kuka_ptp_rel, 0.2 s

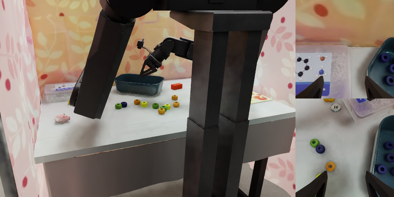R joints -36 25 55 -105 -46 5 64, 396 17 130, 28 59 -76, 90 -43 0, 55. L joints 26 -12 -26 94 13 24 -63, 547 160 128, 76 -3 -65, -3 -100 1, 59. Camera -578 382 391, 87 -35 -34, -37 -93 1

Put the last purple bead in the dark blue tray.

R: PTP_REL {A1 -0.84, A2 -2.55, A3 2.89, A4 0.91, A5 0.27, A6 2.18, A7 0.97}
R: GRIP(48.6)
L: PTP_REL {A1 -0.35, A2 -1.22, A3 1.86, A4 0.73, A5 -1.14, A6 2.00, A7 -0.88}
L: GRIP(63.5)
